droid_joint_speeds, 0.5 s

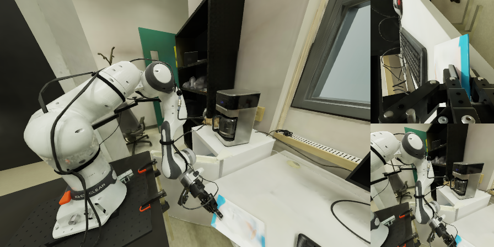R joints 29 61 -23 -128 -99 130 102, 420 -210 78, 31 -89 -35, -10 33 -94, 13. Camera 224 -382 642, 34 84 -42, 91 -40 -7

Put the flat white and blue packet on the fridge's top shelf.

[0.26, -0.36, -0.10, -0.29, -0.02, -0.23, -0.12, 1.00]
